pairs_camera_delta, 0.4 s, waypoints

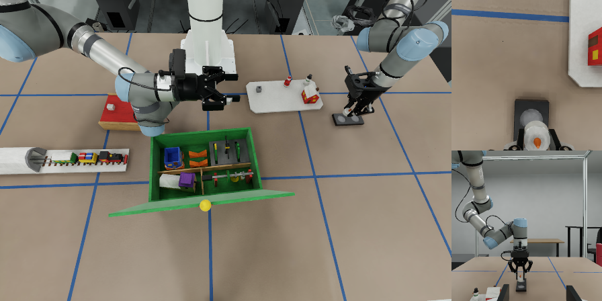R 33 -179 565, 100 -2 7, 5 91 -41, 74. L 503 -162 807, -4 41 91, -11 -91 40, 34. Camera 707, 5 -42 -91

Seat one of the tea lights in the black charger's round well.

R: position x=+0 y=+0 z=+0 rotation rx=-0.1 ry=+0.0 rz=+0.0 grip=-1 | L: position x=-3 y=+11 z=+12 rotation rx=-0.1 ry=-0.1 rz=+0.1 grip=-34
